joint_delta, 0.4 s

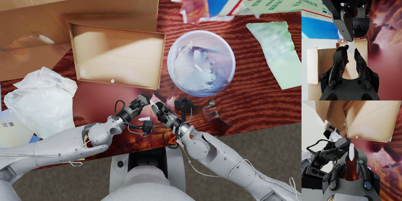R joints -83 -39 42 -121 -7 9 -2, 342 -26 183, 64 72 -26, 33 -57 -75, 15. L joints 36 -39 5 -117 111 7 -24, 369 13 173, 61 -69 -39, -46 9 -88, 15. Camera 300 1 850, 10 -1 -99, 0 -100 1

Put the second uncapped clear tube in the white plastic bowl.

R531541455484333516495485 L500500500500500500500485
